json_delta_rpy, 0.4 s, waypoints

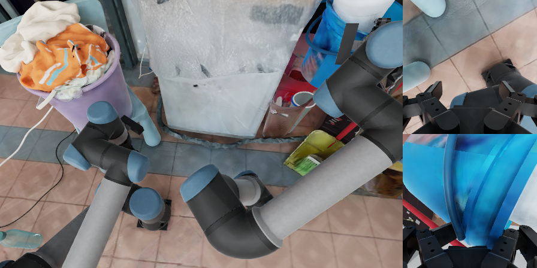R 378 -391 698, 72 -43 -54, 60 2 80, 23. L 158 335 288, -2 -4 -100, -49 -87 4, 85. Camera -183 33 1089, 51 3 -86, 10 -99 2

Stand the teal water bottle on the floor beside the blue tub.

{"right": {"position": {"x": -64.1, "y": 48.1, "z": -7.7}, "rotation": {"roll": 0.2, "pitch": 0.3, "yaw": -19.6}, "grip": 0.00}, "left": {"position": {"x": -81.2, "y": 101.4, "z": -42.5}, "rotation": {"roll": 14.7, "pitch": 2.6, "yaw": 23.1}}}
